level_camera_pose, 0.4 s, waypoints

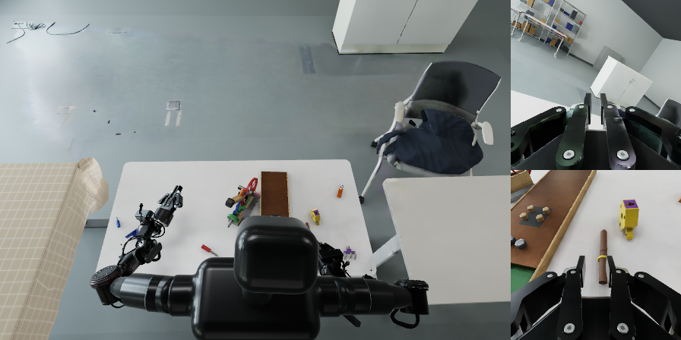R 269 1211 412, -19 53 83, 98 2 21, 29. L -314 1096 607, 32 0 95, 82 -50 -28, 13. Camera 1267, 1 84 54, 100 -2 0
R567803353481553583598502521029 L422774402532500595582450472013

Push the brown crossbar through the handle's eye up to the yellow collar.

R570806351486554583599499517029 L422774402532499595582450472013
